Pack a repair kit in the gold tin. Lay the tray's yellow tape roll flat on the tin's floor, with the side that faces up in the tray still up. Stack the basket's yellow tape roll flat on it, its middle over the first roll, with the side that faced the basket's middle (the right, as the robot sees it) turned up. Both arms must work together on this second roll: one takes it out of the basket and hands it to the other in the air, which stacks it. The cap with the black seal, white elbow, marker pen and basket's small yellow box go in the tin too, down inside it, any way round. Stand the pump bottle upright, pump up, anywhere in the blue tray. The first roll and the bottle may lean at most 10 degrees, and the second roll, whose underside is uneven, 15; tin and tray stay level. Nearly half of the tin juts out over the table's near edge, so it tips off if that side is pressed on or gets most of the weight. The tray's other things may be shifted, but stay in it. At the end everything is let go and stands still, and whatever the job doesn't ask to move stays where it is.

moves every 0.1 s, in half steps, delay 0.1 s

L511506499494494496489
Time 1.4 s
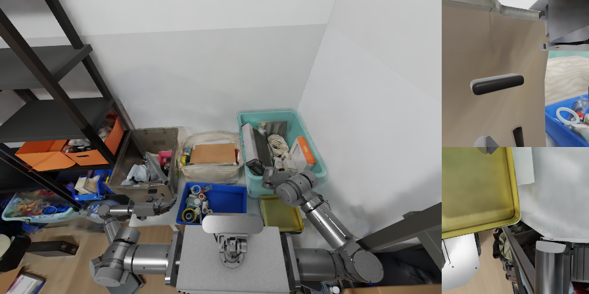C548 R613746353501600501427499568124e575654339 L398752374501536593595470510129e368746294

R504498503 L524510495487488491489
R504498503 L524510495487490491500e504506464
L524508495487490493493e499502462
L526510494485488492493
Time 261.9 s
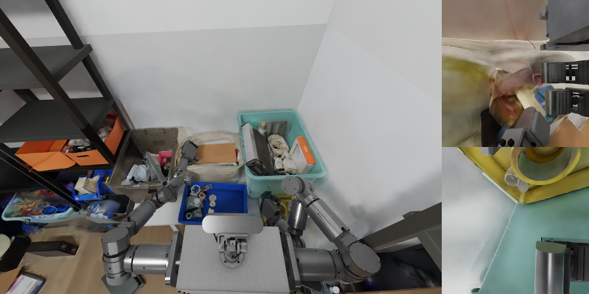C548 R577760359579554531528513405121e582674345 L428764471450583524496470595009e420706351

L506500499
hold
hold
hold
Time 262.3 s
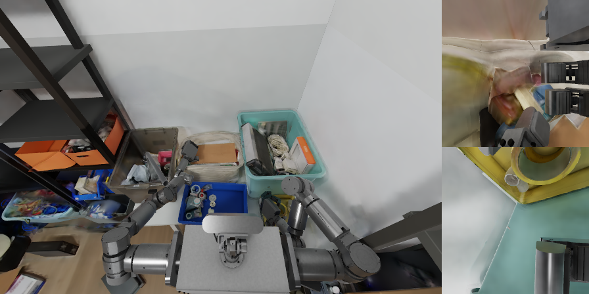C548 R577760359579554531528513405121e582674345 L429764471450583524496470595009e421706351

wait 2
L501498497500500500508
L500498496500500500508
L498496496501502502511
L496498496502502504508
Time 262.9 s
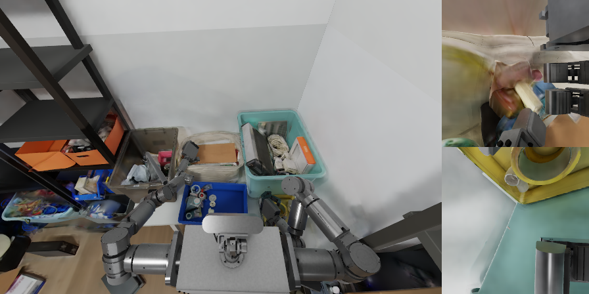C548 R577760359579554531528513405121e582674345 L430765470450583524496470595016e420704352

L495498498502502504500
L496498500502504504500
L496498500
L494500501
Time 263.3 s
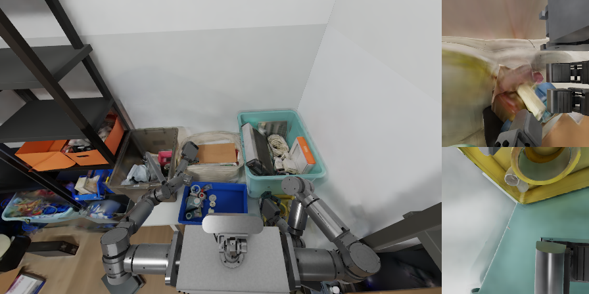C548 R577760359579554531528513405121e582674345 L429764469448582526499469595021e418702353

L496500500
L496502500
L496502500
L496502500
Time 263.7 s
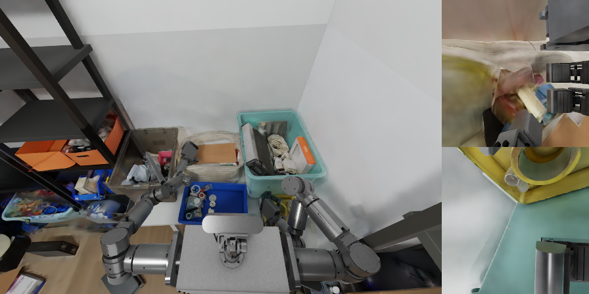C548 R577760359579554531528513405121e582674345 L428764469449582527499469595021e417702353

hold
L496502502
L496502500
L500500500
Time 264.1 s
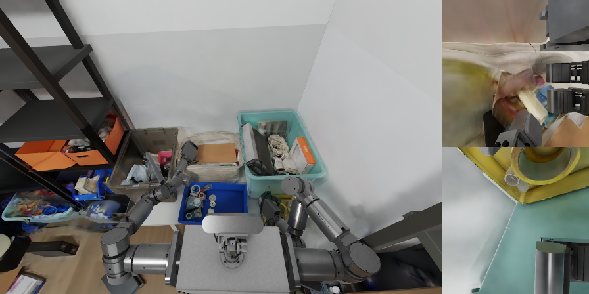C548 R577760359579554531528513405121e582674345 L428764470448581527500468595021e417702353

L500500500
L508502498
L508500498
L504500498
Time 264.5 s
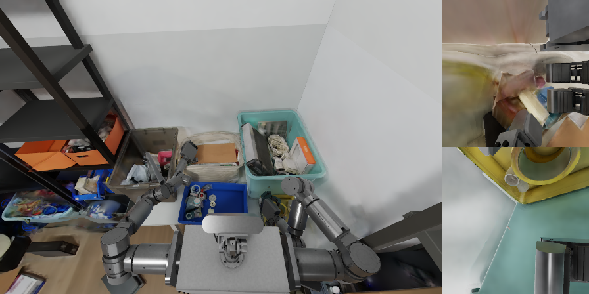C548 R577760359579554531528513405121e582674345 L428764470448581527499468595021e417702353

hold
hold
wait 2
L498500501
L498500501
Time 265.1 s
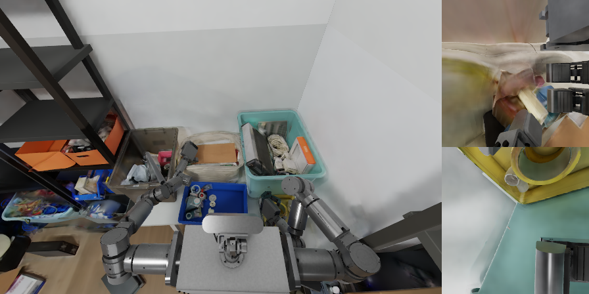C548 R577760359579554531528513405121e582674345 L428764469448581527499468595022e417702353

L497502499
L496500500
L496500500
L496500500
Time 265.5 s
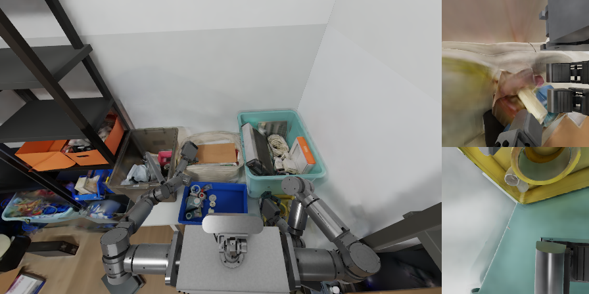C548 R577760359579554531528513405121e582674345 L428764469448581527500468595022e417702353

hold
L496500502
L496502502
L496502500
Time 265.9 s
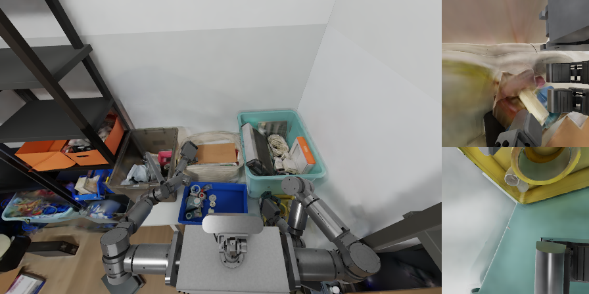C548 R577760359579554531528513405121e582674345 L428764470448581527500468595022e417702353

hold
hold
hold
hold
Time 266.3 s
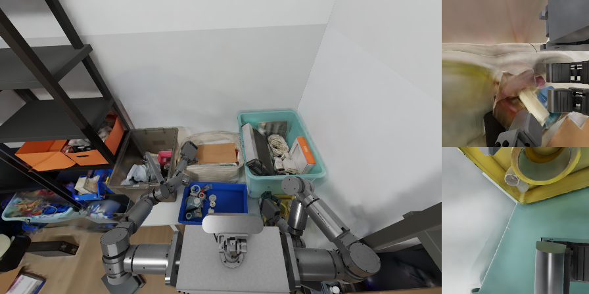C548 R577760359579554531528513405121e582674345 L427764470448581527500468595022e417701353

L504490500495496507500
L510480497488490513500
L510486497492492506500
L505494502
hold
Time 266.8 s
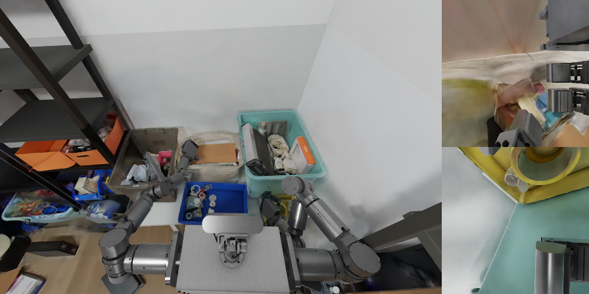C548 R577760359579554531528513405121e582674345 L428761469442579520497473596022e418696354

hold
hold
hold
L503498501502502499500e500500500
L510496506504504498500e504510496
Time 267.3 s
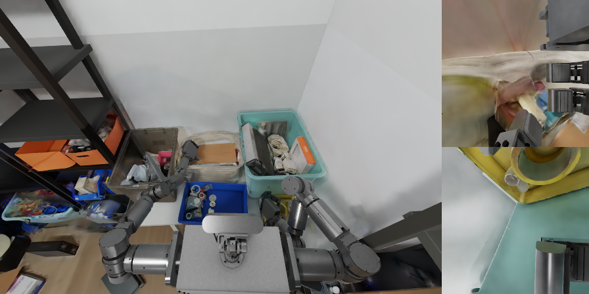C548 R577760359579554531528513405121e582674345 L428762469442579521497473596022e419697354

L517494512504506498500e513524491
L522496513504506500500e521536485
L520496512505506502500e526544480
L512500505503504501500e528548475
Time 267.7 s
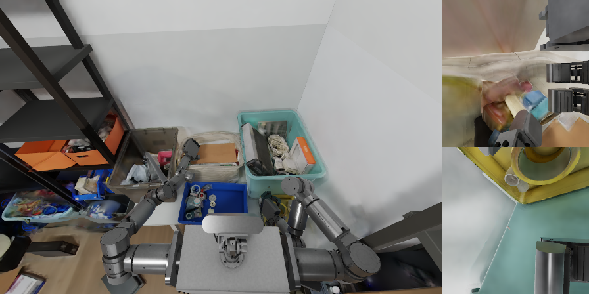C548 R577760359579554531528513405121e582674345 L431760472444579526500469595022e421702352

L504504498503502505500e527548473
L495506494501500506500e528546470
L483510488498498505500e527546469
L478508487497496508500e523540470
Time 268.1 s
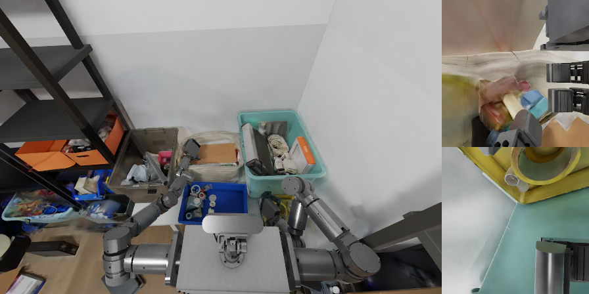C548 R577760359579554531528513405121e582674345 L431760472443578527501468595022e427711347

L479508486498496505500e518528478
L488504490e512518485
L496504496e505508493
hold
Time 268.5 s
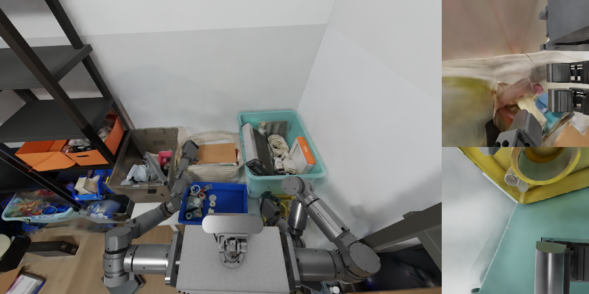C548 R577760359579554531528513405121e582674345 L427761470440576525500469595022e430717343

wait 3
L497502499
L497504499
L498504501
L498504501501500502500
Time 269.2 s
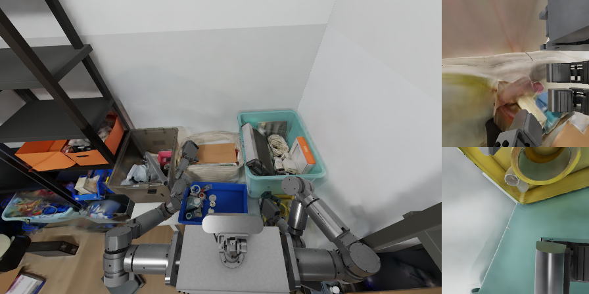C548 R577760359579554531528513405121e582674345 L428762469440576525501469595022e430717343

L498502501
L498502501
L498504501
L496504500
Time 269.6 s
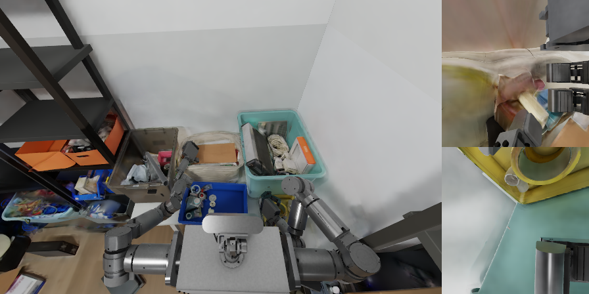C548 R577760359579554531528513405121e582674345 L428763469440576525501469595022e429716343

L496502500
L498504501
L498504501
L498504501502500499500
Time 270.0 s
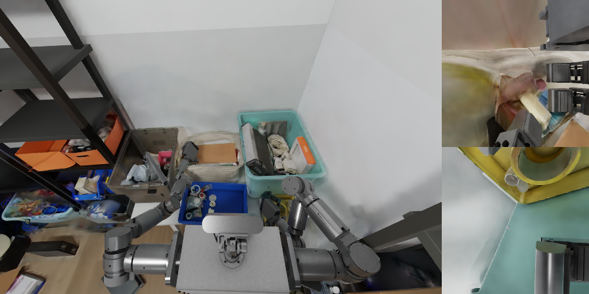C548 R577760359579554531528513405121e582674345 L427764470439575526501469595022e429716344

L498504501
L500506500
hold
hold
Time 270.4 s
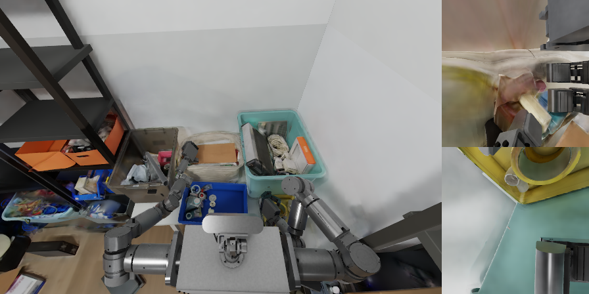C548 R577760359579554531528513405121e582674345 L427764470440575526501468595022e428715345

hold
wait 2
L500502500
L497504499
L497504499
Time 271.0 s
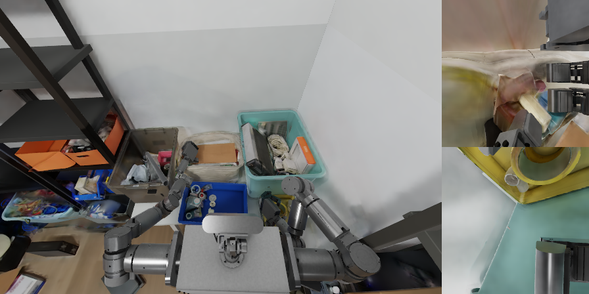C548 R577760359579554531528513405121e582674345 L427764470440575527501467595022e427715345

L498504501
L498502501498500501494
L497502499498500501494
hold
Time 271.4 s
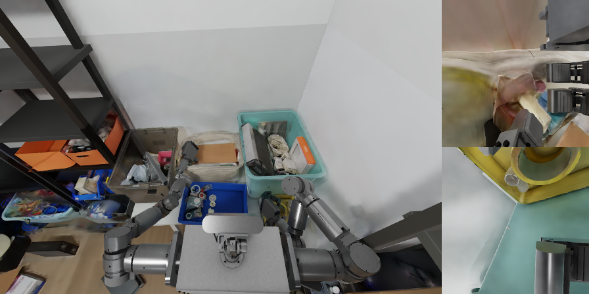C548 R577760359579554531528513405121e582674345 L426764470440575527501468595018e427714345

hold
hold
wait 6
L500500500500500500495
L500500500500500500495
